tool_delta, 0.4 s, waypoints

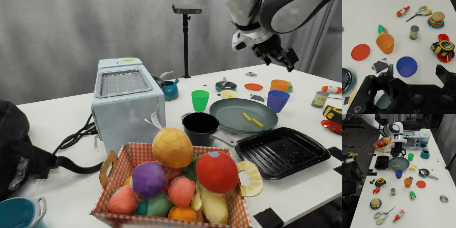R 388 187 608, 66 70 25, 36 0 -93, 87. Camera 386, -2 52 85, 100 4 0

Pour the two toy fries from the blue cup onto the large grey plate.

R500498498500500500501
